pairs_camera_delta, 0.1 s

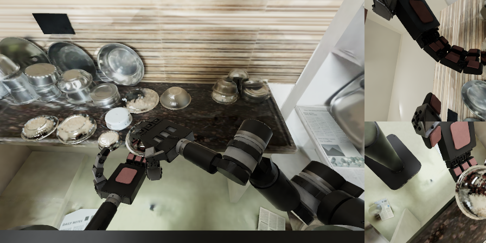R -89 151 599, -81 55 21, 7 -27 96, 117, tips -36 84 168, 72 210 226, 80 233 196, 73 254 167. L -228 87 618, -63 -69 36, -78 52 -35, 117, tips -33 -92 164, 62 -218 210, 53 -243 185, 55 -261 152. Base. Camera 685, -1 -66 -75

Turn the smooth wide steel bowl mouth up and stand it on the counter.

R: position x=+0 y=-3 z=-6 rotation rx=+0.0 ry=-0.1 rz=+0.0 index index_x=+0 index_y=+0 index_z=+0 middle middle_x=+0 middle_y=+1 middle_z=+1 ring ring_x=+0 ring_y=+1 ring_z=+0 | L: position x=+0 y=-4 z=-5 rotation rx=+0.1 ry=+0.0 rz=-0.1 thumb thumb_x=+0 thumb_y=+0 thumb_z=+0 index index_x=-1 index_y=+0 index_z=+0 middle middle_x=+0 middle_y=+0 middle_z=+0
